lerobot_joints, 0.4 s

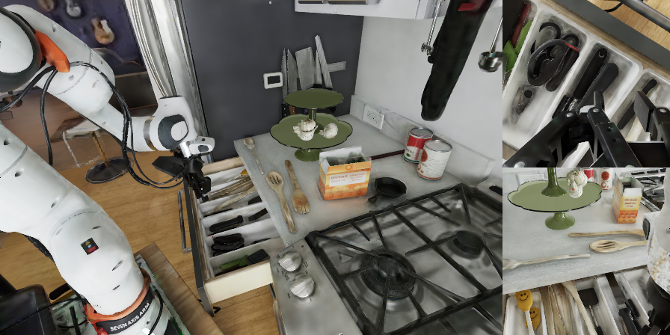R joints 5 -15 28 -156 1 138 26, 322 180 20, -4 -14 -99, -8 99 -13, 36. Camera 51 -484 584, 50 66 -56, 75 -65 -11
{"j1.pos": 5.1, "j2.pos": -15.3, "j3.pos": 28.2, "j4.pos": -156.0, "j5.pos": 1.2, "j6.pos": 138.3, "j7.pos": 25.9, "grip.pos": 40}

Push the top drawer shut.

{"j1.pos": 9.7, "j2.pos": -11.3, "j3.pos": 42.3, "j4.pos": -157.4, "j5.pos": 11.1, "j6.pos": 140.9, "j7.pos": 64.0, "grip.pos": 39}
